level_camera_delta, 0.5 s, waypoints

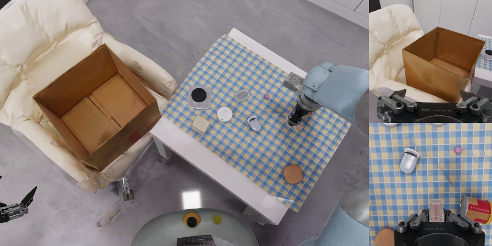R 376 999 299, 7 100 -6, 63 0 78, 25. L -446 819 79, 24 59 77, 96 -2 -28, 104. Camera 1075, 0 96 28, 100 0 0

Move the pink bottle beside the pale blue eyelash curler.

R392517432500465500475
